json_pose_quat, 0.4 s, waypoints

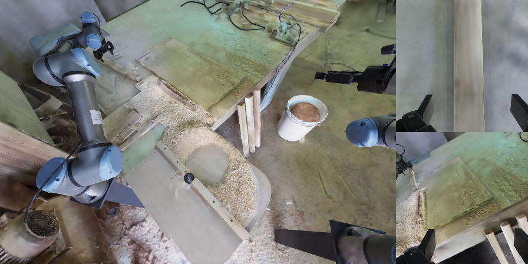R 521 -342 282, 56 73 -40, 61 -69 -39, 87. L 858 922 51, 13 31 -94, 92 -40 -1, 87. Camera -21 -56 716, 47 21 -86, 22 -97 -11
{"right": {"position": [0.521, -0.342, 0.282], "rotation": [0.342, -0.813, -0.198, -0.427], "gripper": 0.087}, "left": {"position": [0.858, 0.922, 0.051], "rotation": [0.096, -0.824, -0.541, -0.142], "gripper": 0.087}}

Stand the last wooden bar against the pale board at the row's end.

{"right": {"position": [0.492, -0.375, 0.439], "rotation": [0.373, -0.809, -0.134, -0.435], "gripper": 0.088}, "left": {"gripper": 0.088}}
